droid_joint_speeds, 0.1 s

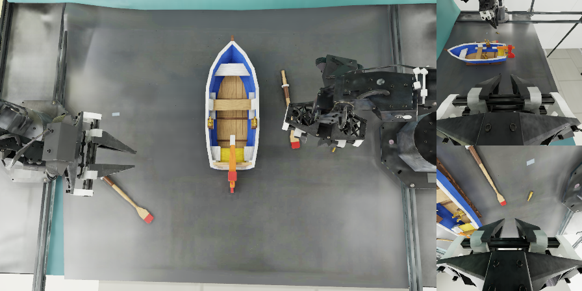R joints -5 -8 37 11 63 93, -5 -189 101, -16 -1 -99, -24 -97 5, 25. L joints -30 -41 66 66 26 -80, -63 189 177, -3 -85 -53, -100 3 0, 22. Camera -149 -8 816, 18 3 -98, 2 -100 -3

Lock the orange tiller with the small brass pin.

[-0.30, -0.40, 0.50, 0.13, -0.16, -0.06, 0.67, 0.00, 0.00, 0.00, 0.00, 0.00, 0.00, 0.71]
